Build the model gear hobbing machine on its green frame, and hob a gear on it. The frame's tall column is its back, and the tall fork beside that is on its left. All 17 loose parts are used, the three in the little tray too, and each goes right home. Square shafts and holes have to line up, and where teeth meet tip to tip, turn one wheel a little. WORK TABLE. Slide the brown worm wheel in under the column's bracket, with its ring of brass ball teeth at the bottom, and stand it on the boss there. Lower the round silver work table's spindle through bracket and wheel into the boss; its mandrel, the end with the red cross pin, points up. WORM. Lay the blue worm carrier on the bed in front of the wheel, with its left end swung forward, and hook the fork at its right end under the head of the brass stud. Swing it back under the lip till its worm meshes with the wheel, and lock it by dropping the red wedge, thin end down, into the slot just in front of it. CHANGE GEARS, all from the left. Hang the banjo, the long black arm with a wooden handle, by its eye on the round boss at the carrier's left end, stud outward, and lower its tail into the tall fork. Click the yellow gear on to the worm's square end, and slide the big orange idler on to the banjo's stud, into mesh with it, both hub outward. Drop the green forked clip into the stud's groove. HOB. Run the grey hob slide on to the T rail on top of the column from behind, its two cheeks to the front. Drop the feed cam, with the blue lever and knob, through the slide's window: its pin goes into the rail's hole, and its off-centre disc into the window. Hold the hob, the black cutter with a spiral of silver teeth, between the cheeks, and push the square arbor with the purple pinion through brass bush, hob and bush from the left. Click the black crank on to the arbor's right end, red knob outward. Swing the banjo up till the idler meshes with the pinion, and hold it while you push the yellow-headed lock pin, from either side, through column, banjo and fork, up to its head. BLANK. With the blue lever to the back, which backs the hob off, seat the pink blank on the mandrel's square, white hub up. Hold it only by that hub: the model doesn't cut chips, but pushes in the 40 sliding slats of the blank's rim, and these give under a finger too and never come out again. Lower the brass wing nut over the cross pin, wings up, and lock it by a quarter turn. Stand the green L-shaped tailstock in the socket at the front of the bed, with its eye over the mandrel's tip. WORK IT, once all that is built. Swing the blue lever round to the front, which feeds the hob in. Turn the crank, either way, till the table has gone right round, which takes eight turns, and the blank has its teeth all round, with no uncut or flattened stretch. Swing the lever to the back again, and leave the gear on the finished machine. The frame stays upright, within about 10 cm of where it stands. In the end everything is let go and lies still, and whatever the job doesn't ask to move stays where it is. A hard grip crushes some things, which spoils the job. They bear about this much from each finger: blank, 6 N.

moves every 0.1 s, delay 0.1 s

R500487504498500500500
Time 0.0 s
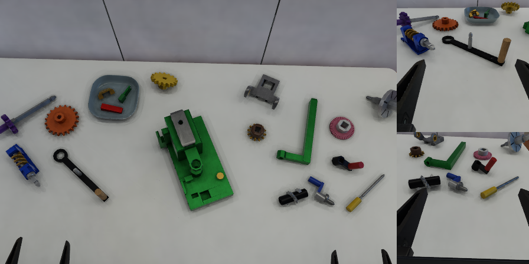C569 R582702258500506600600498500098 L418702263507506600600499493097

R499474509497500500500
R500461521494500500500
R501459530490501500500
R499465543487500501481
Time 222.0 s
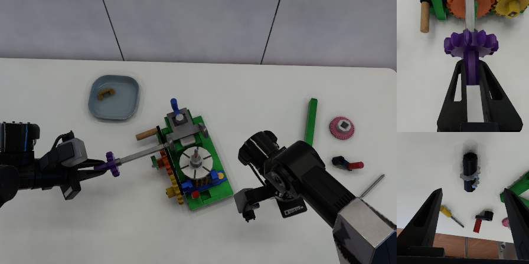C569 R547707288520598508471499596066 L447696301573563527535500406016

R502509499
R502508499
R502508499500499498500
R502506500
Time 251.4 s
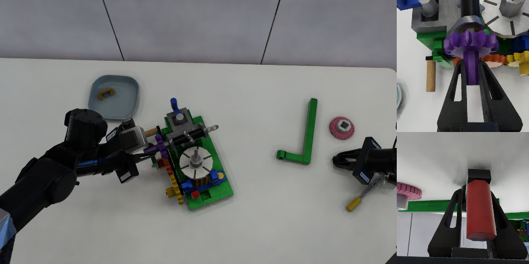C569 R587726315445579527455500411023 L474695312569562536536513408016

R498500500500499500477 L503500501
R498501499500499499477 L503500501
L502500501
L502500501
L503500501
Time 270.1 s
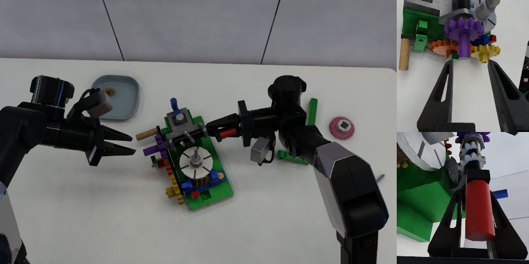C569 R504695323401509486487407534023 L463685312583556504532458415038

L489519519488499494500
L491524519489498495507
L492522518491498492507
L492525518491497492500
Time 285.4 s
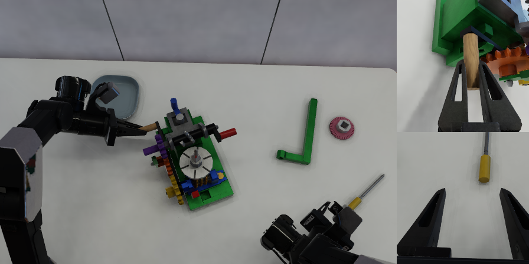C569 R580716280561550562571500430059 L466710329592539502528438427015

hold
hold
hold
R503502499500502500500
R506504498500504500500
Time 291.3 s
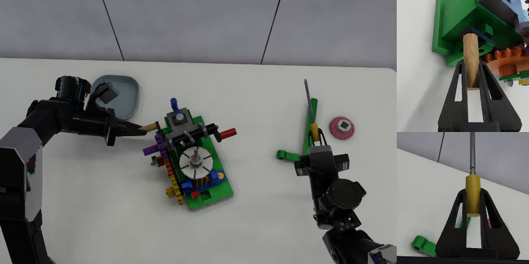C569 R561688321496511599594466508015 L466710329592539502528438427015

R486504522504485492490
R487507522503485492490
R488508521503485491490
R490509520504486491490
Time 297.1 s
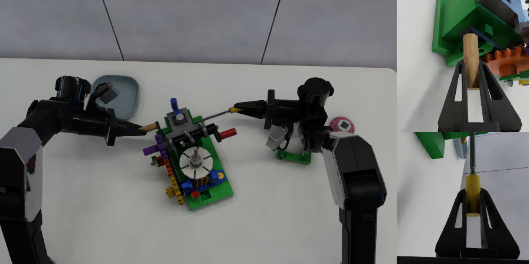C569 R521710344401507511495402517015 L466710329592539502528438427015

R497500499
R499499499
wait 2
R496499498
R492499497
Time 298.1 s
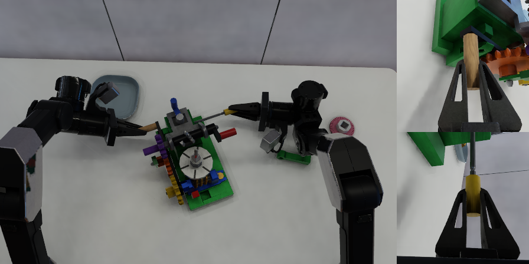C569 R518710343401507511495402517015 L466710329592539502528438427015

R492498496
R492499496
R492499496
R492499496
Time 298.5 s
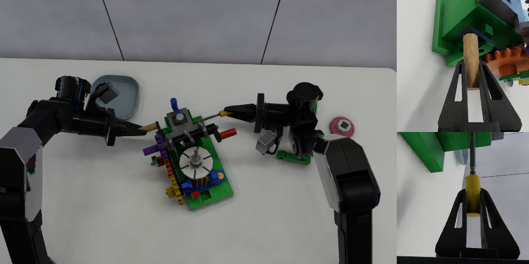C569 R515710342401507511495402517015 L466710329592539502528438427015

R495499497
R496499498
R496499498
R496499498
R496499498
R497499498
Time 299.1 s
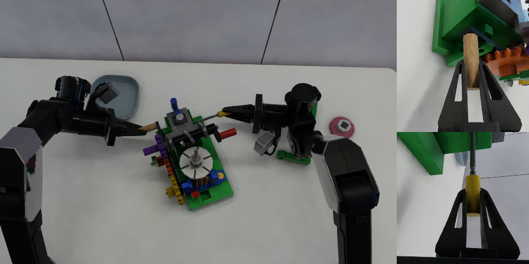C569 R514710342401507511495402517015 L466710329592539502528438427015

R498499498
hold
hold
hold
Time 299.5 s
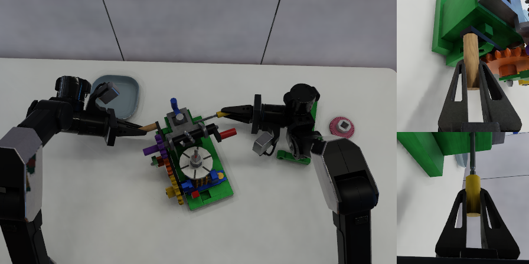C569 R513710341401507512495402517015 L466710329592539502528438427015

hold
R497499499
R493499497
R489499496
R486499494
R485500493
R488500494
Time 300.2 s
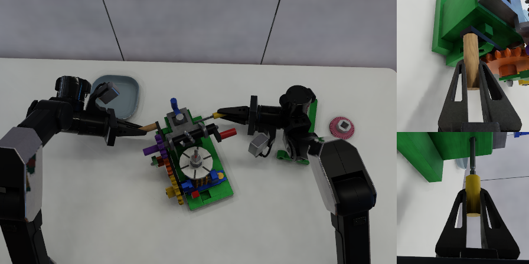C569 R511710341401508512495402518015 L466710329592539502528438427015

R490500495
R491500495
R491500495
R492499496
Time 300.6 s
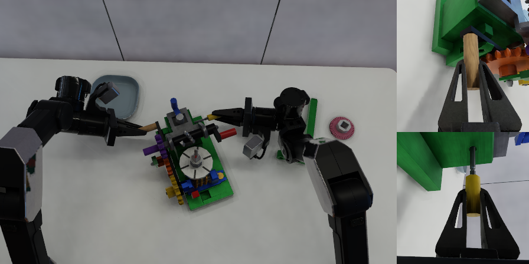C569 R507710339401508512495402517015 L466710329592539502528438427015

R494499497
R496500498
R498500498
hold
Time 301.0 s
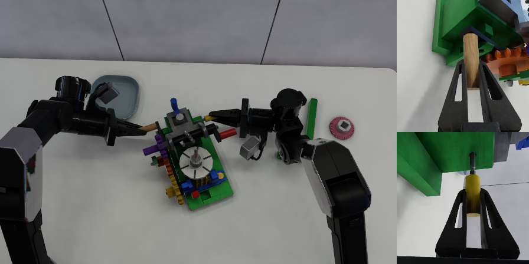C569 R506710339401508512495402517015 L466710329592539502528438427015

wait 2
R497499498
R495499497
R492499496
R490499495
R489499494
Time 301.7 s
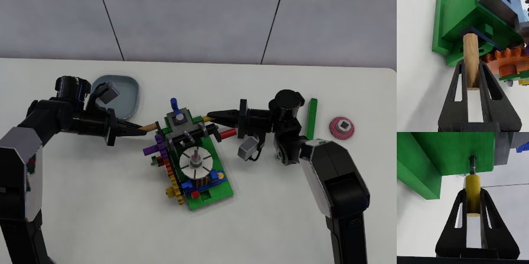C569 R504710338401508512495402517015 L466710329592539502528438427015

R490499495
R493499496
R491499496
R489499494
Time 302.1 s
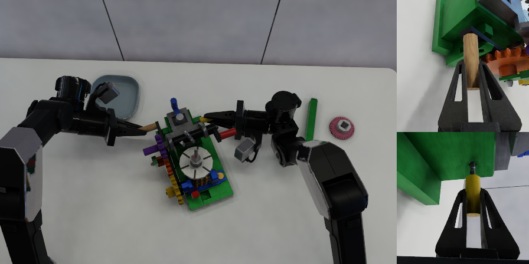C569 R503710338401508513495402517015 L466710329592539502528438427015

R489500494
R486501492
R484500491
R484500491
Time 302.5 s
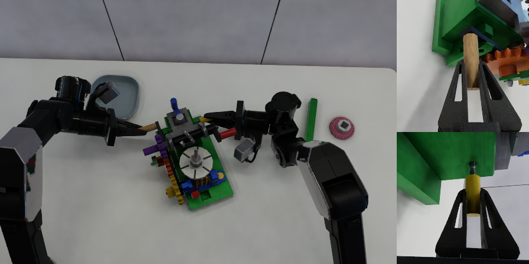C569 R503710338401508514495402518015 L466710329592539502528438427015

R484500491500497500490
R484500491500497500490
R484500491500497500490
R484500490500497500490
R484500491500497500490
R484500491500496500490
R484500490500496500490
R485500491501497500490
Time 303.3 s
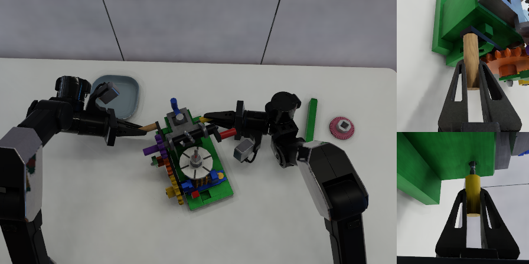C569 R503710338401508514495402518015 L466710329592539502528438427015

R485500491
R485500491
R485501491
R485501491500497500490
R485501491500497500490
R488501493500497500490
R491500494500497500490
R493500495500497500490
R496501496 L500501500
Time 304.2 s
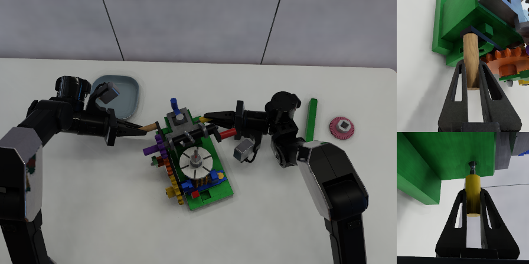C569 R503710338401508514494402518015 L466710329592539502528438427015

R498501497
R501501498 L500502500
R501501498
R501501498
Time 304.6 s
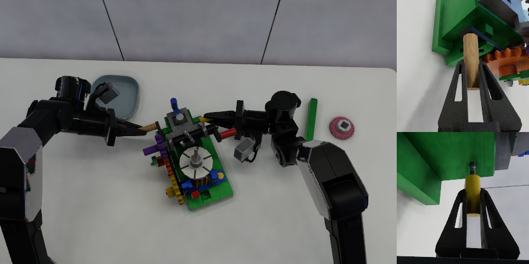C569 R503710338401508513494402518015 L466710329592539502528438427015

R501501498
R500501498
hold
R501501498
hold
R499500499501500501490 L500502500
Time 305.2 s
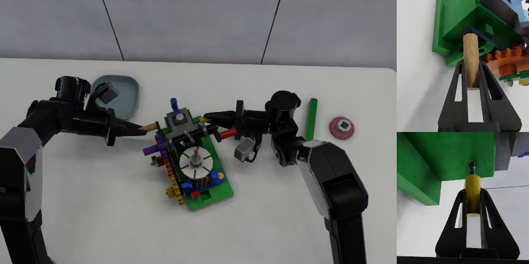C569 R503710338401508512494402518015 L466710329592539502528438427015

R498499499 L500502500
R497498499 L500502500
R496498498 L500502500
R494498498
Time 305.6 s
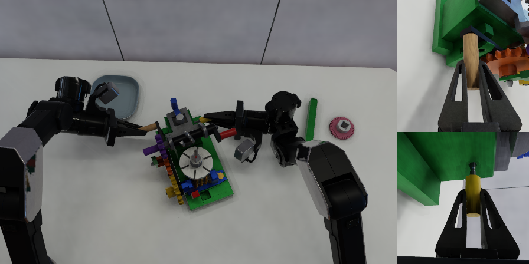C569 R503710338401507512495401516015 L466710329592539502528438427015

R493498498
R493498498
R494498498
R494498497
R494498498
R495498498
R496499498
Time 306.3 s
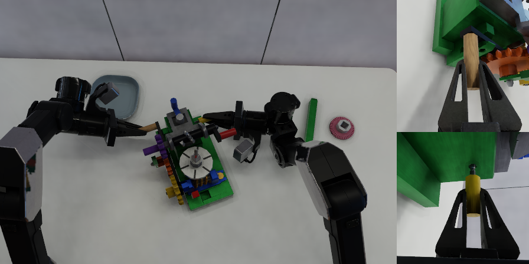C569 R502710337401507513495402517015 L466710329592539502528438427015

R496499498
R497499498
R497499498
R497499498
R497499499
R497499498
R497499498
R497500498
R497499498
R497499498
R494499497
R492499496
R492499496
R490500495
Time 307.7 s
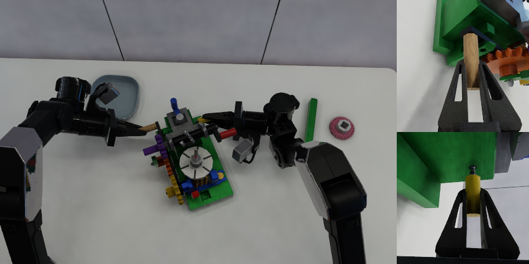C569 R502710337401507513495402517015 L466711329592539502528438427015

R488500494
R493500496
R497500498
hold
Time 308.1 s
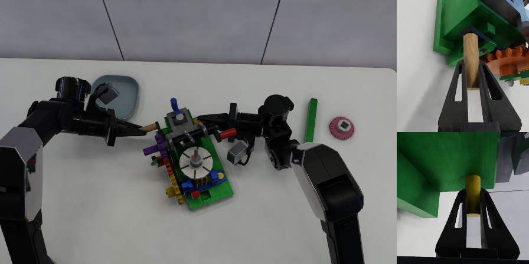C569 R499710336401507513495402517015 L466711329592539502528438427015

hold
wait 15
R499500499500499500524 L500500500500500500524
R499500499500499500524 L500500500500500500524
R500501501500501500518 L500500500500500500519
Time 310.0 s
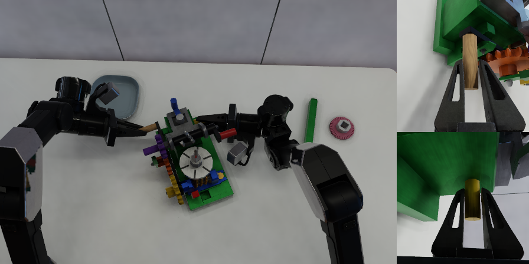C569 R497710334401507510495402517027 L466710329592539502528438426027

R507502507500503499500
R507502507500503499500 L500502500
R506502506
R505501504
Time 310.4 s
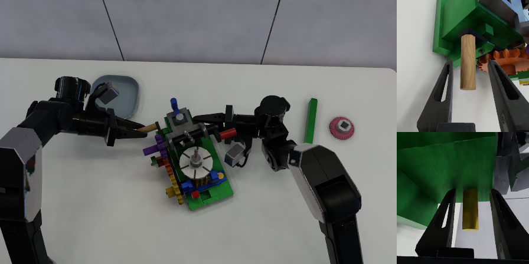C569 R496709334401507510495401516037 L466710329592539503528439426038

R504501503
R502500502
R506500501 L495499500
R510499499 L491497500
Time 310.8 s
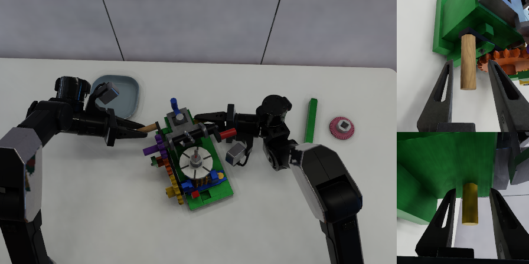C569 R497709335401507511495401516037 L466710328592539502528438426038

R515499499 L486495501
R516498498 L486493501
R513498499 L489494501
R510498499 L491495501
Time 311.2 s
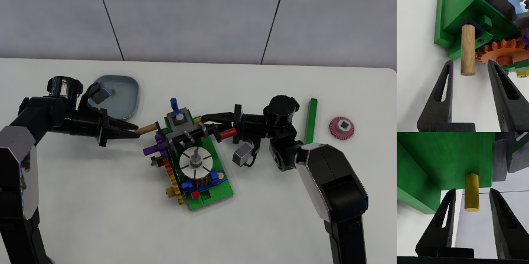C569 R502709334401507512495402516037 L462709328592539502528438427038

R509498499 L492496501
R509498499 L492496501
R509499499 L492496501
R509499499 L492496501
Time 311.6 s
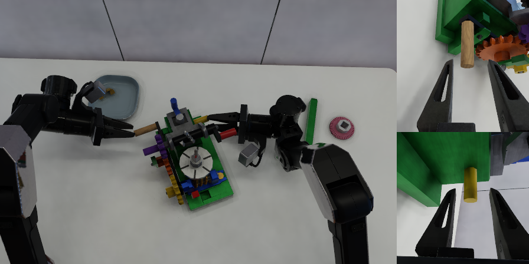C569 R505709334401507512495401516037 L459708328592539502528438427038

R508499499 L492496501
R506499499 L495498501
R503499499 L498499501
hold
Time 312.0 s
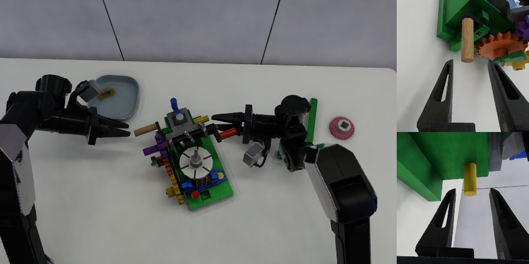C569 R508709334401507512495401516037 L456707328592539502528438427038

hold
hold
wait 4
R510491501498501500500 L496487499502499501500
R520481502496502500500 L492474498503499501500
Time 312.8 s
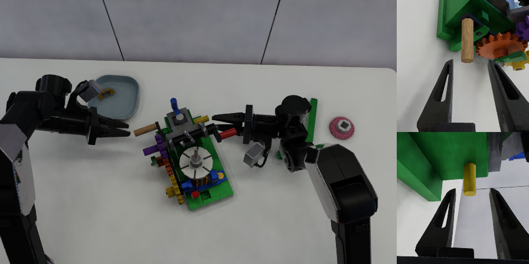C569 R508708334401507511495401516037 L456706328592539502528438427038

R532479505493505499500 L494464493508499502500
R537481506491507499500 L498462489512499503500
R539484506490508499500 L501463485513500503500
R538489505490508500539 L504466482513499503540
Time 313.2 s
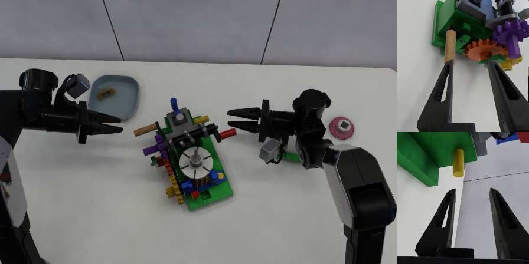C569 R518703335402510516495404527037 L454694326591540508530447421038

R538493504489508500539 L507468479513499502540
R534497503489508500525 L507471478512499502540
R534499503488508500506 L507473476513499502526
R534500501488508500500 L507474473515498501514
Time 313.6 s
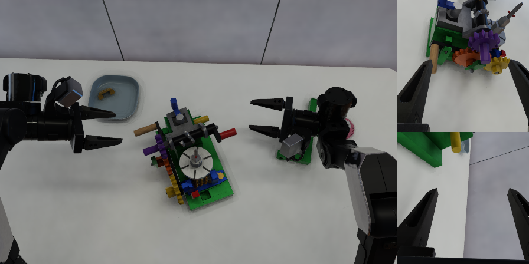C569 R531702336404513523498409542075 L456682319590541517533463413087

R530500501489508500500 L507478474513499500505
R530501501489508501500 L506478472513499499500
R531502501488509501500 L505480470513498499500
R529504501489508501500 L505483471512498499500
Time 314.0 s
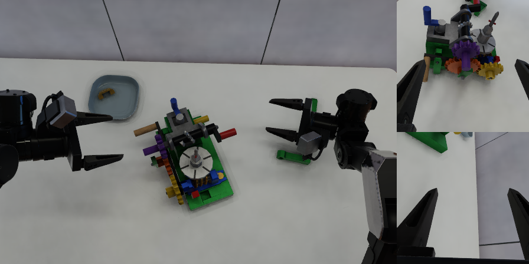C569 R542703336406517530503417556075 L458673309589536527536479409097

R531504502488509501500 L504483469513498498500
R535505503486510501500 L504485467513498497500
R528504503489508501500 L503490473509498498500
R530503505490509501500 L502491477508499498500
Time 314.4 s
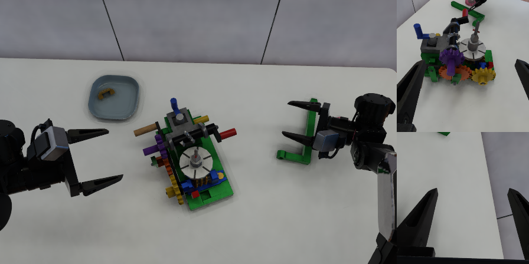C569 R553706336409521536511429569075 L459666298589528535538493408097

R535506505487511501500 L501494479508499497500
R528504505490509501500 L501497484505499498500
R529505505490509501500 L501498492
R534508505486510501500
